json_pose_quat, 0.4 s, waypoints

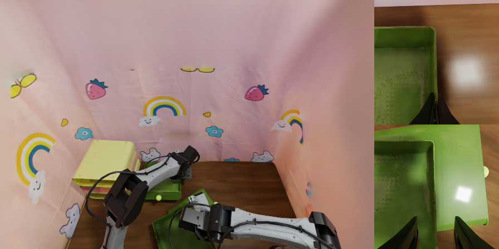R 131 -34 130, 36 4 -93, 39 -92 12, 37. L 370 60 45, 32 0 -95, -2 -100 -1, 3. Camera -71 47 878, 69 -2 -72, -1 -100 2
{"right": {"position": [0.131, -0.034, 0.130], "rotation": [0.021, 0.961, 0.205, 0.184], "gripper": 0.037}, "left": {"position": [0.370, 0.060, 0.045], "rotation": [0.002, -0.986, 0.008, -0.164], "gripper": 0.003}}

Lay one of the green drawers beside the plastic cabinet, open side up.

{"right": {"position": [0.131, -0.033, 0.131], "rotation": [0.019, 0.961, 0.205, 0.184], "gripper": 0.036}, "left": {"position": [0.374, 0.060, 0.045], "rotation": [-0.004, -0.977, 0.003, -0.213], "gripper": 0.000}}
